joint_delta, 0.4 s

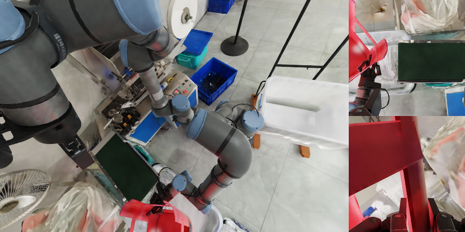R joints -288 -129 -102 -128 -77 -145, -684 200 798, -86 51 2, 40 70 -59, 24. L joints 114 -77 -57 -116 67 39, -423 288 1360, -43 23 -87, 35 94 7, 87. Camera -344 -23 1658, 29 30 -91, 35 -92 -19

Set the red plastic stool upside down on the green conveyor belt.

R367377658469561350476
